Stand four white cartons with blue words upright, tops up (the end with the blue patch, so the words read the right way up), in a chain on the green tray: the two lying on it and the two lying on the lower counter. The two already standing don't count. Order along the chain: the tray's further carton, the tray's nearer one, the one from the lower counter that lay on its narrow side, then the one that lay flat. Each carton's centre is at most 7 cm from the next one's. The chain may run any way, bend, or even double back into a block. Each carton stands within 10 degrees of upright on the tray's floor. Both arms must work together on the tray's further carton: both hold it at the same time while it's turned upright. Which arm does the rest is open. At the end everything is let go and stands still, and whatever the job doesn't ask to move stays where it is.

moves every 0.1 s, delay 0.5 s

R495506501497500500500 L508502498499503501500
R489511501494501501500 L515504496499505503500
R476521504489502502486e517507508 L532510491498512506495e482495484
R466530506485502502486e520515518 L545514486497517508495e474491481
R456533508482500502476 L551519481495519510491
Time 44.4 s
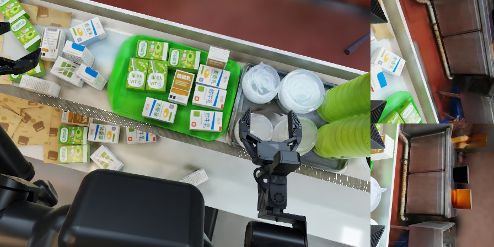C583 R556698289507527596600503492103e537672143 L399696330549557566579503439103e407692222

R455533510482501503482 L555519481495520510493
R455531512483502503478e488532549 L557518482495521510491e472489503
R456533512482503503485e483529553 L556517483496521510494e469487511
R458533511483502503475 L555517482496521511492
R459530512484502503481 L555517483496521510494
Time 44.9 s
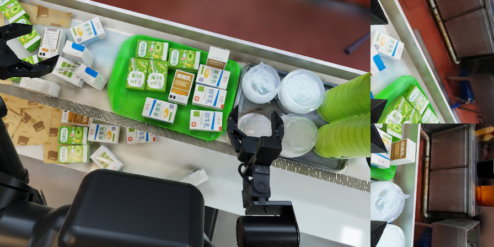C583 R545714289511551585599502486088e539677150 L416701326556565552564507423098e400690219

R469523509488501502488 L557514484497521510492
R484514509493500500500 L555514486497521510494
R493507504496500500500 L556513486497521509492e496488553
R497502503 L555513488497521509494e503487557
Re516502504 L552512489498520510491
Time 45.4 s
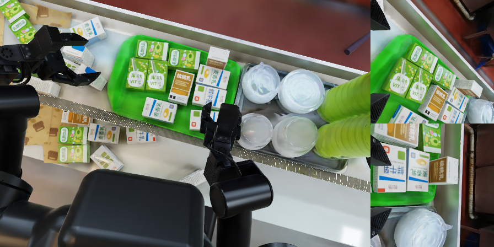C583 R524733291512577563598501480055e531689171 L444710317558578525531508405087e391685225

Re520501503 L551510491498519510493
R503501501 L540505494499514506495
L528501498500509503500e513490530
L513500500500504502500e503491518
Re509500501 L502499504
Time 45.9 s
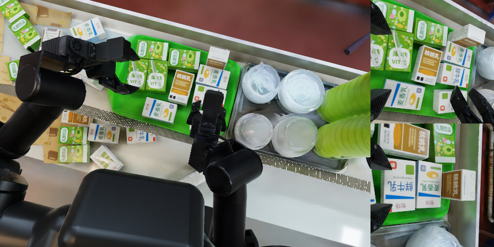C583 R519736293511581557598501480051e531692181 L471719309548588500495502400077e390681246

Re509500500 L500499503
hold
hold
hold
R500510504
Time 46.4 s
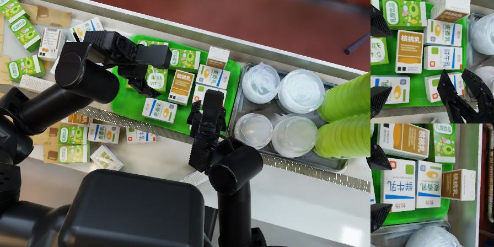C583 R519736293511581557598500480051e536692182 L483721307541591491480500402072e397679259

R500521509
R500523505
R499519500e522499501 Le493493506
R498512493e524497497 Le492491507
R499506488 L498499502
R497502488 L499499501
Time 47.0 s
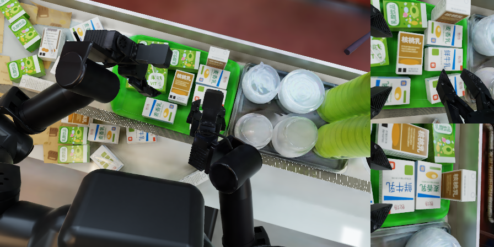C583 R519740295512581558598500480051e539692183 L483721307541591491480500402072e397678260

R496502489
R499494495e512498500
R499488499e513499505 Le495494504
R505485520 Le494494505
R507485537 L498499502
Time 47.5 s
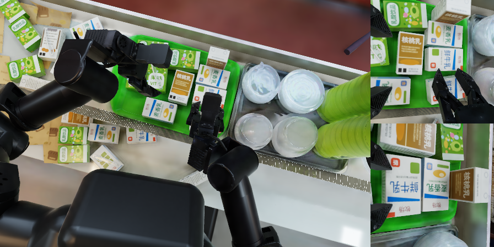C583 R519745292512581558598500480051e546692183 L483721307541591491480500402072e395676262

R513490551
R514495556e510499553
R510502540e516497538
R508505523
R501509507
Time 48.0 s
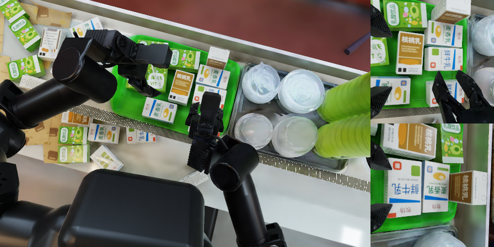C583 R519741297511582557598500481051e549691188 L483721307541591492480500402072e394675263

R501509502
R500508500e512497501
R500507499e514497502 Le496496503
R500506497 Le496495503
R500506495
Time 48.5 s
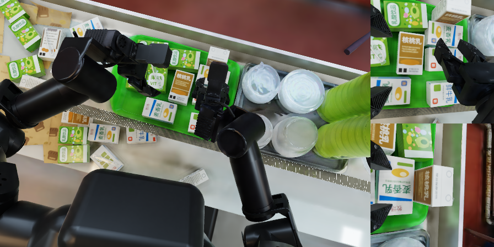C583 R523742313512581557598500480051e552691203 L483721307541591491480500402072e394674263

R499506492
R499506489
R498506488e509498495
R498506489e511497496
R498500492
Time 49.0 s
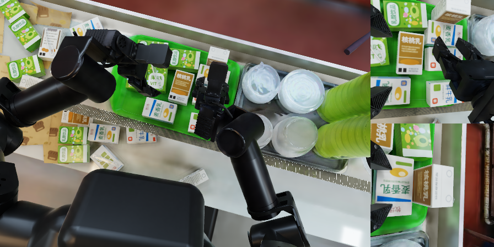C583 R523743314512580558598500480051e555691204 L483721307541591492480500402072e393673264

R499494493
R500487495500500502500 L507503498
R502481498502501504500 L513507497
R507466494504502509500 L529515493
R510453491505502513500e518494481 L540521490
